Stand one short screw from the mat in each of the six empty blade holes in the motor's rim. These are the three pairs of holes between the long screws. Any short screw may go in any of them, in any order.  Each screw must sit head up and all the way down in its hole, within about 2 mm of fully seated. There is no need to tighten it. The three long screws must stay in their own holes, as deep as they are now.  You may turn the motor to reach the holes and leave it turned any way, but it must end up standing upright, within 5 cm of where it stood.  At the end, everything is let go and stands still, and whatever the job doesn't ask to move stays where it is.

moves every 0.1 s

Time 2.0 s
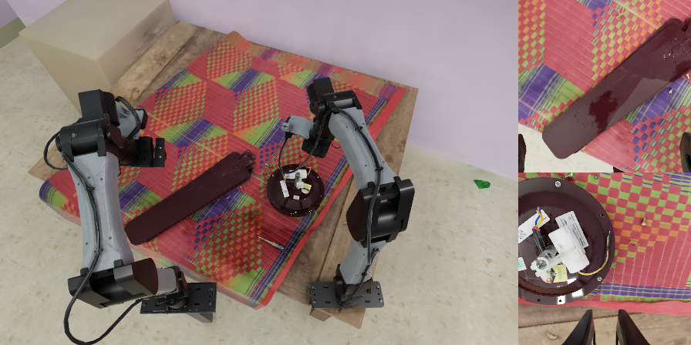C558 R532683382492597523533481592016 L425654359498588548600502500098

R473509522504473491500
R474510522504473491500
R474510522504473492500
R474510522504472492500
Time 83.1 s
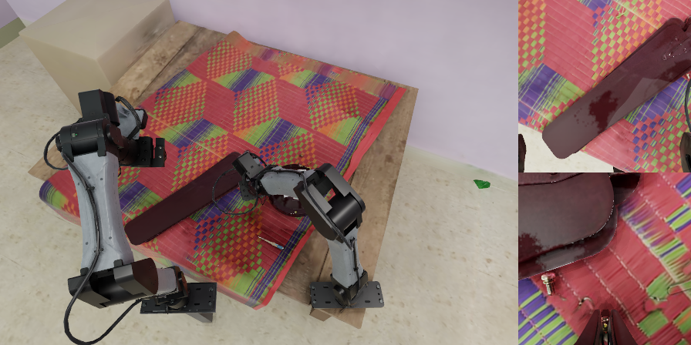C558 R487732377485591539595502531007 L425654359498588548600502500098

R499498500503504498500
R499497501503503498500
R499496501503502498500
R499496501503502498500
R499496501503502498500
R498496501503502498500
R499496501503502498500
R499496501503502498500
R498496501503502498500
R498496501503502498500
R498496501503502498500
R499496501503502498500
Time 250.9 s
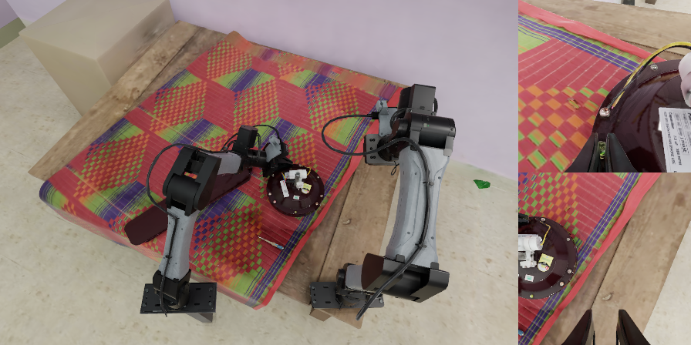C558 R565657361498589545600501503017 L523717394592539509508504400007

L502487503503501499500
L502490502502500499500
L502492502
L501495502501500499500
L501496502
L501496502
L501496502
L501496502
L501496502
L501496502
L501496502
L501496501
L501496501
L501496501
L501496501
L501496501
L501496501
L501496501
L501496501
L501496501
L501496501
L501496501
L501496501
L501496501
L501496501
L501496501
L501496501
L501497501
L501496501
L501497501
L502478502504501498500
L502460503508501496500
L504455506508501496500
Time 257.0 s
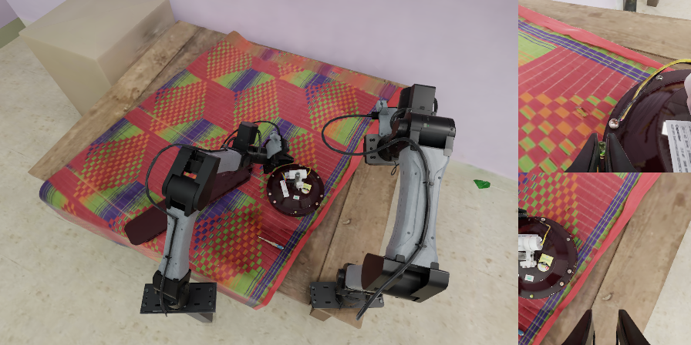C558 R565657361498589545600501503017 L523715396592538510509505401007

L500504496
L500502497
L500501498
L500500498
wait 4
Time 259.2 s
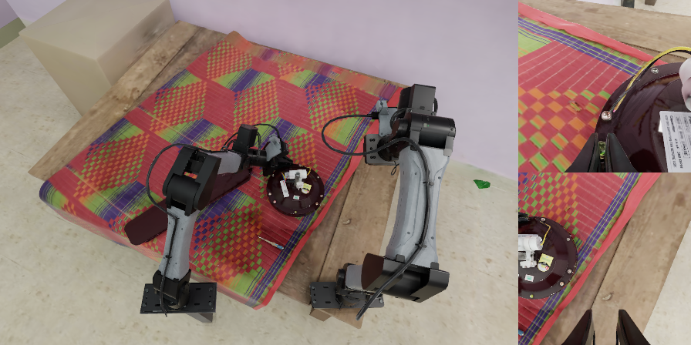C558 R565657361498589545600501503017 L523716394592539509508504400007

L503455508508500497500
L503469507505500498500
L503479507505500498500
L503485506504500498500
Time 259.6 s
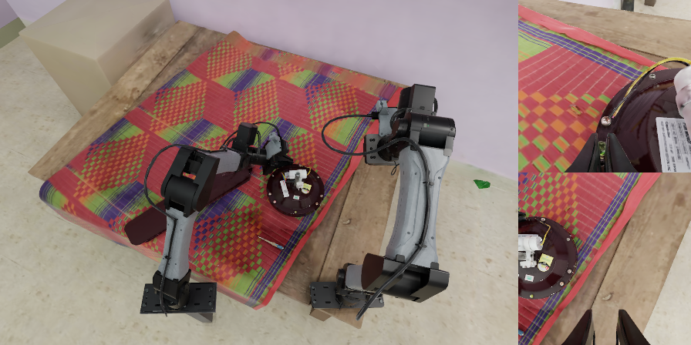C558 R565657361498589545600501503017 L523714394592539509508504400007

L502490506503500499500
L502491505
L502494505
L502497504502500500500
L501500503501500500500
L501503503
L501504502500500500500
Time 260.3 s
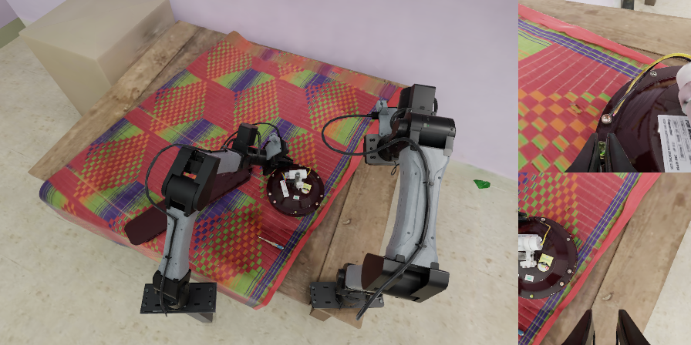C558 R565657361498589545600501503017 L523716394592539509508504400007

L501503502
hold
L501497502
L501496502
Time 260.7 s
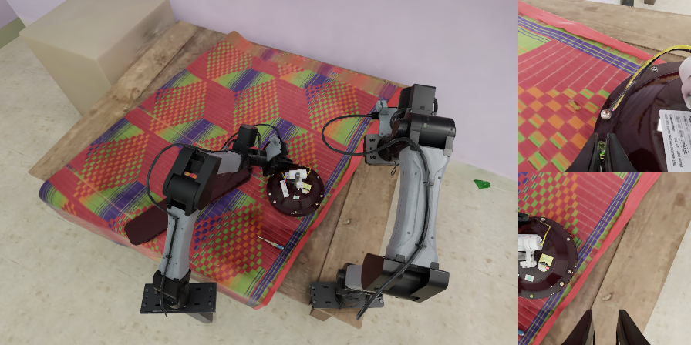C558 R565657361498589545600501503017 L523717394592539509508504400007

L501496502
L501496502
L501496502
L501496502
L501496502
L501497502
L501496502
L501497502
L500497502
L501497502
L501497501
L501497501
L501497502
L500497502
L500497502
L501497501
L501497501
L501497501
L501497501
L501497501
L500497502
L500497502
L501498502
L501499501
L501500501
L501502501
L500503501
L500505501
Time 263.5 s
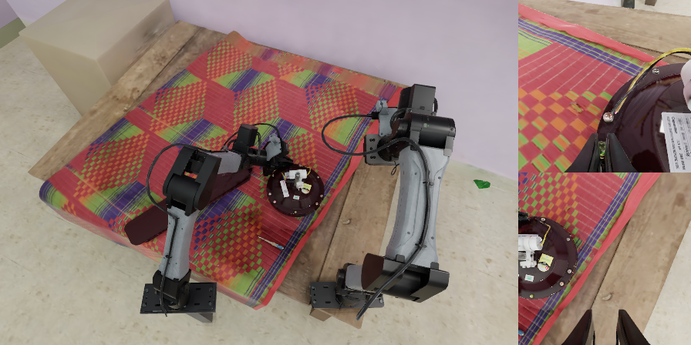C558 R565657361498589545600501503017 L523716395592538509508505400007

L500506500
L500507500
L500506500
L500507500
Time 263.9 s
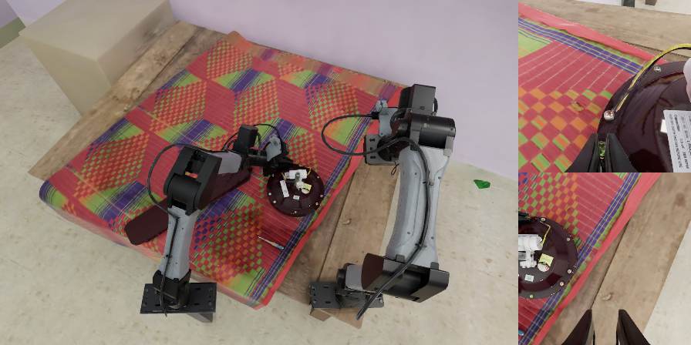C558 R565657361498589545600501503017 L523717395592538509508505400007

L500506500
L499506500
L499506500
L500506499
L500506499
L499506499
L499506500
L499506499
L499506499
L499506499
L499506499
L499506499
L500506499
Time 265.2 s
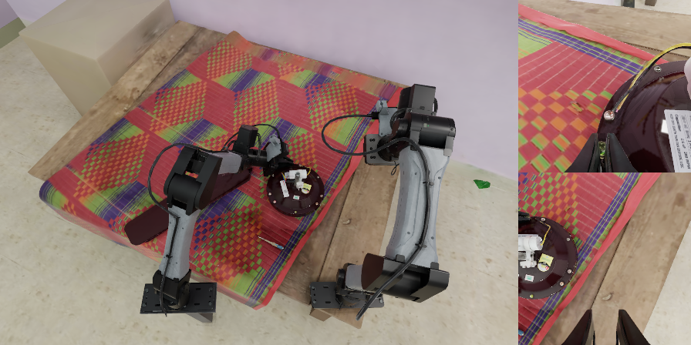C558 R565657361498589545600501503017 L523717395592538509508505400007

L500506499
L499506499
L499506500
L499506500
L499506500
L499506500
L499506500
L499506500
L499506500
L499506500
L499506500
L499506500
L499505499
L500500500500500500500
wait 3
L501482501504500498500
L502463503507500497500
L501464503507500497500
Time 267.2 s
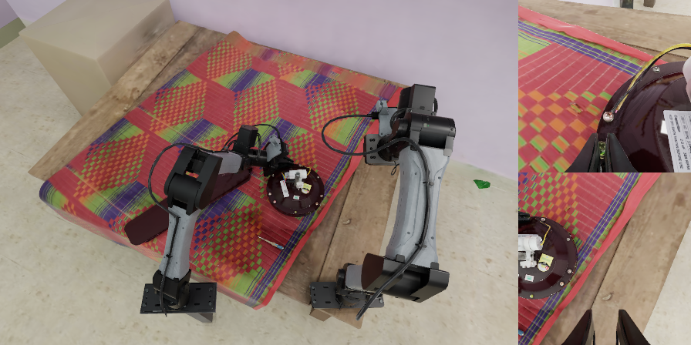C558 R565657361498589545600501503017 L524717395592537509507505400007

L501465503507500497500
L500463503508500497500
L499461502508500497500
L500468501506500497500
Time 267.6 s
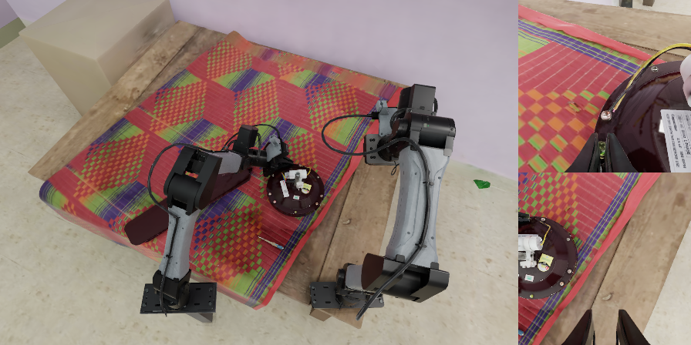C558 R565657361498589545600501503017 L523717394592538508507505400007

L500475501505500497500
L500480501504500498500
L500483501503500498500
L500485501503500498500
L500488500502500499500
L499491500
L499494500501500499500
L499497500
L499497500
L499496500
L499496499
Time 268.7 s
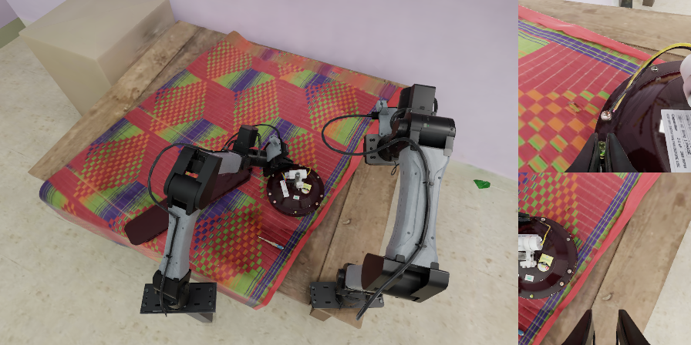C558 R565657361498589545600501503017 L523717394592538508507505400007

L499496499
L499497499
L499497499
L499496499
L499497499
L499496499
L499496499
L499496499
L499496499
L499496499
L499496499
L499497499
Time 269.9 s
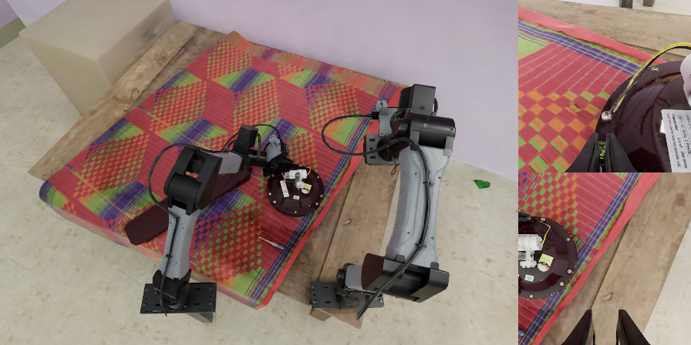C558 R565657361498589545600501503017 L523717394592537508507505400007

L499497499
L499497499
L499497499
L499497499
L499497499
L499497499
L499497499
L499497499
L499497499
L499497499
L499497499
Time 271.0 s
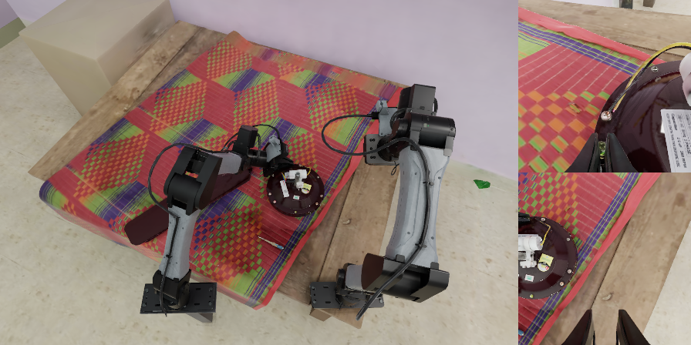C558 R565657361498589545600501503016 L523717394592537508507506400007

L499498499
L498498500
L498498501
L499498501
L499498501
L499498501
L499498501
L499498501
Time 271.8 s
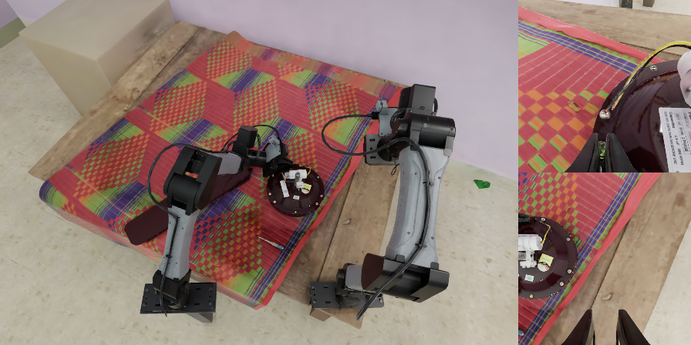C558 R565657361498589545600501503016 L523718394592537509507505400007

L499498501
L501497500
L501497500
L501497500
L501497500
L501497500
L501497500
L501497500
L501497500
L501497500
L501497500
L501497500
L501497500
L501497500
L501497500
L501497500
L501497500
L500497500
L500497501
L501479502504500498500
L502461503508500497500
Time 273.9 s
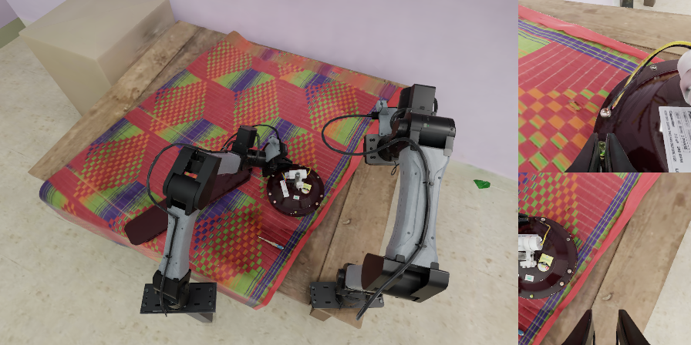C558 R565657361498589545600501503016 L523716394592537509507506400007

L505457504507501497500
L508464504505501498500
L506490504501501499500
L505505504500500500500
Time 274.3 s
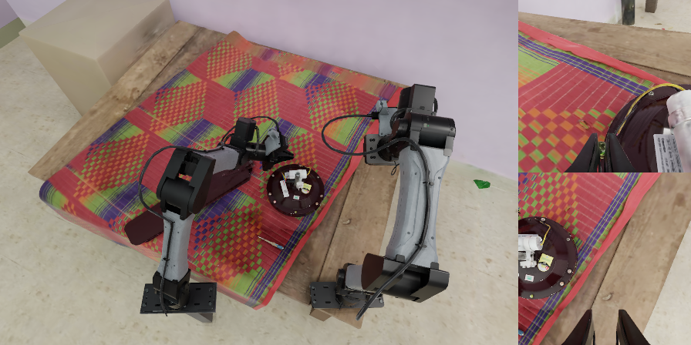C558 R565657361498589545600501503016 L523707395593536510507509401007

L504512502499500501500
L504516502
L504517502
L504521501497500501500
L503524500496500502500
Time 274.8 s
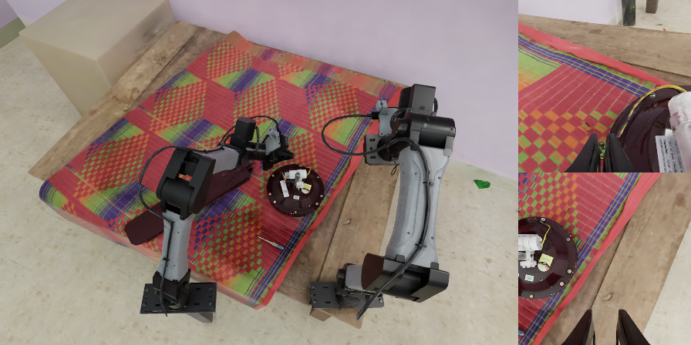C558 R565657361498589545600501503016 L523707395593535510507510401007

L503528499495500502500
L502529498495500502500
L502530498495500502500
L502529497495500503500
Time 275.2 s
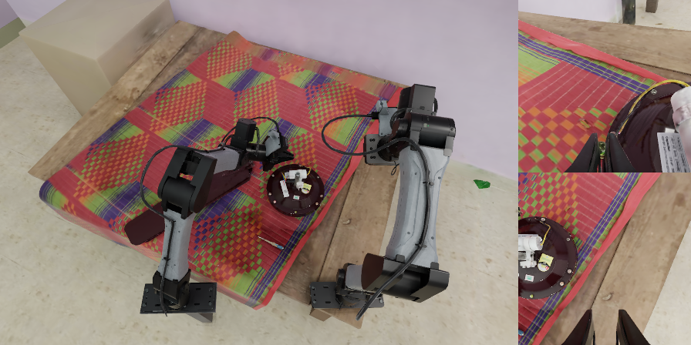C558 R565657361498589545600501503016 L523709395593535510507509401007

L502528497495500503500
L502526497496500502500
L502525497496500502500
L502526497495500502500
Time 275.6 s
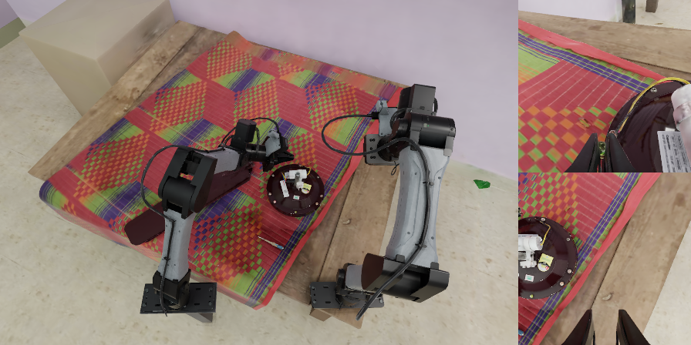C558 R565657361498589545600501503016 L523709395593535510507509401007

L502525497495500503500
L502525497495500503500
L502524497496500502500
L502524497496500502500
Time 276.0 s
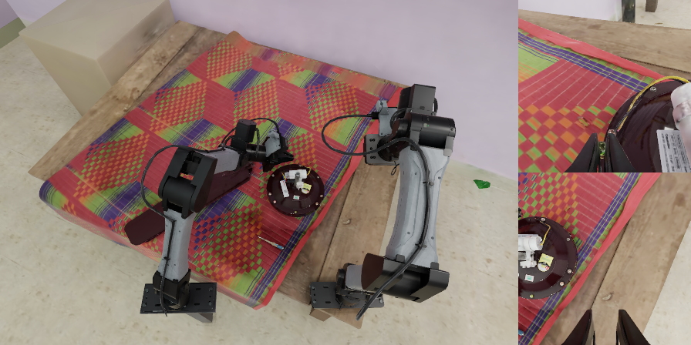C558 R565657361498589545600501503016 L523709395593535510507509401007

L502524497496500502500
L502524497496500502500
L502524497496500502500
L502524497495500502500
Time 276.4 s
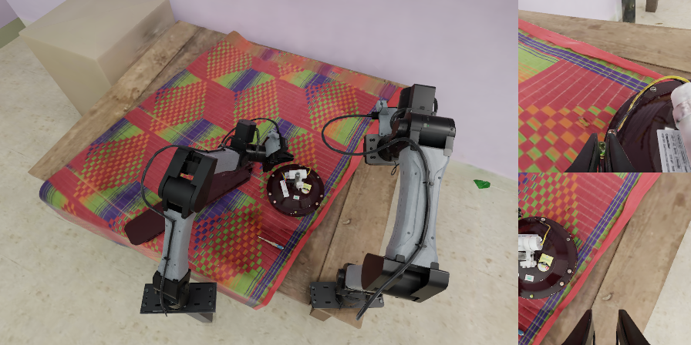C558 R565657361498589545600501503016 L523709395593535510508509401007

L502524497495500503500
L502524497496500503500
L502523497496500502500
L502523498496500502500
L502523498496500502500
L502523498496500502500
L502523498496500502500
L502523498496500502500
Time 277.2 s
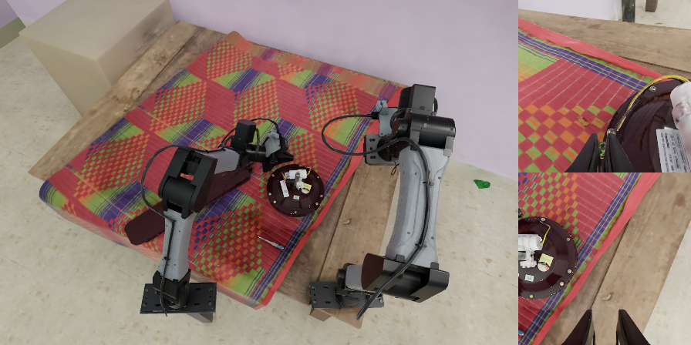C558 R565657361498589545600501503016 L523710395593536510508508401007

L502523498496501502500
L502519498497501502500
L502509498
L503503499
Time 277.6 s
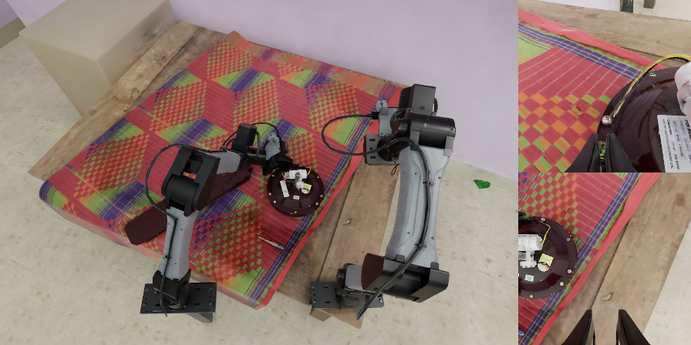C558 R565657361498589545600501503016 L523715394592537509507505400007

L503502499
L503502499
L503504499
L502505500
L502506499
L502507500
L502507499
L502507499
L503505500
L502505499
L502505499
L502505499
L502505500
L502505499
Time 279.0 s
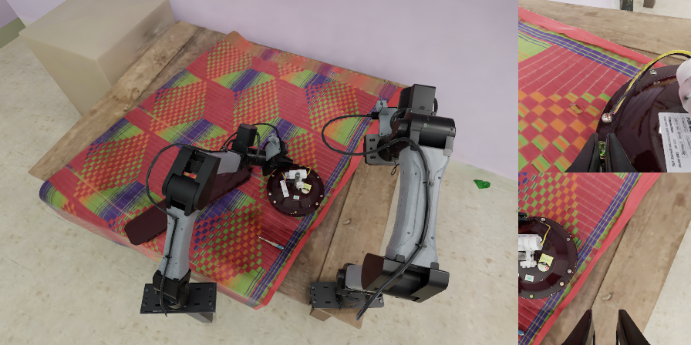C558 R565657361498589545600501503016 L523716394592537509507505400007

L502504499
L502502500
L502502499
L502502499
L502502500
L502502500
L502502500
L502502499
L502502500
L502502500
L502501500
L502501500
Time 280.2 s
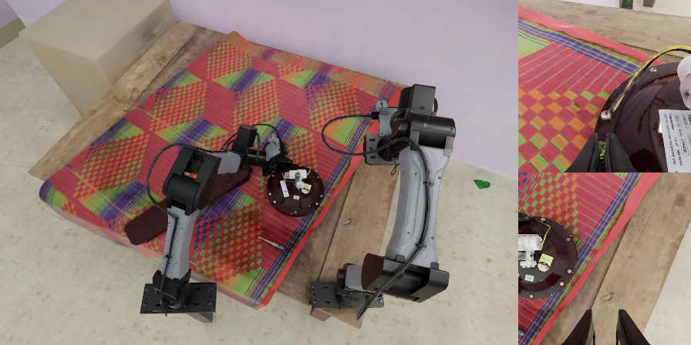C558 R565657361498589545600501503016 L523717394592538508507505400007

L502500500
L502500500
L502500500
L503500500
L502500500
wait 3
L502501501
L502502501
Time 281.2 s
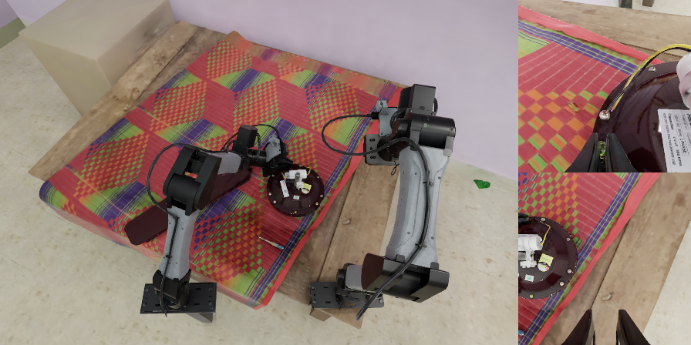C558 R565657361498589545600501503016 L523717394592538508507505400007

L502503501
L502502501
L501503501
L501504501
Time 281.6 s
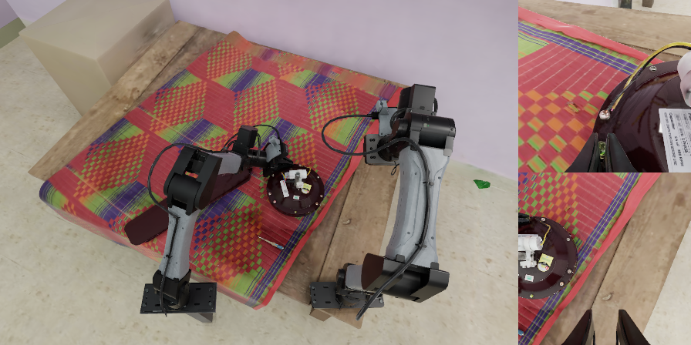C558 R565657361498589545600501503016 L523717394593537508506505400007

L501505501
L501506501
L500507501
L500508501
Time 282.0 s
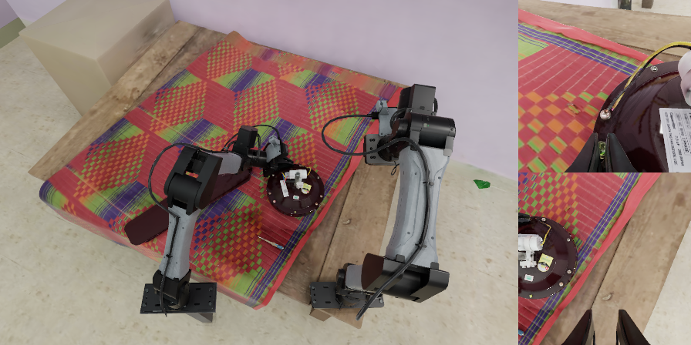C558 R565657361498589545600501503016 L524717394593536508506506400007

L500507501
L500507501
L500507501
L500507501
L500507501
L500507500
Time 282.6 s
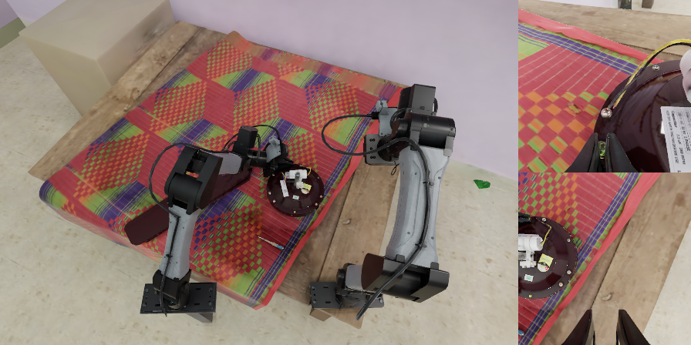C558 R565657361498589545600501503016 L524719394593537508506506400007

L500506500
hold
L500500500
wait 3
L500500500500500500514
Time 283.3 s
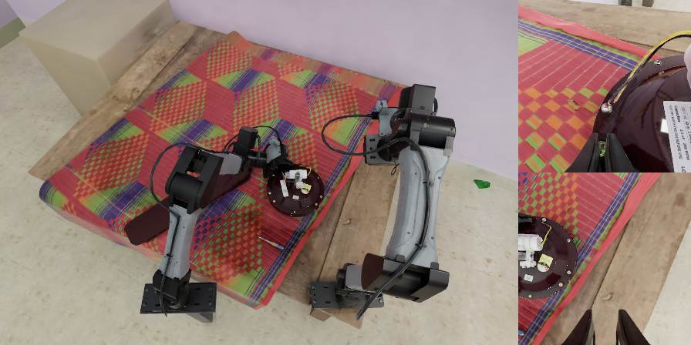C558 R565657361498589545600501503016 L523719394593537508506506400009

L500500500500500500511
L500500500500500500506
L500501498
L500501498
L500501498
L500484499503500498500
L501466501506500497500
L488454502502494499500
